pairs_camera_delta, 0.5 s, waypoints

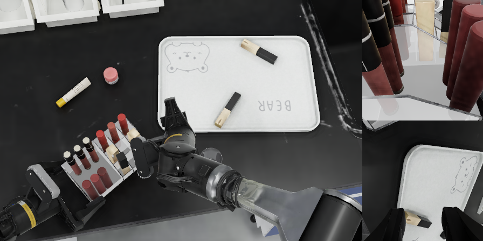R 1 20 935, 4 -25 97, -27 -94 -23, 32. L -210 133 973, 68 -38 62, 66 68 -32, 93. Camera 968, 0 -41 -91

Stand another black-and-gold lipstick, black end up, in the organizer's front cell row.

R: position x=+31 y=-33 z=+25 rotation rx=-6.0 ry=-4.9 rz=+41.7 grip=-1 | L: position x=+0 y=+0 z=+0 grip=-7
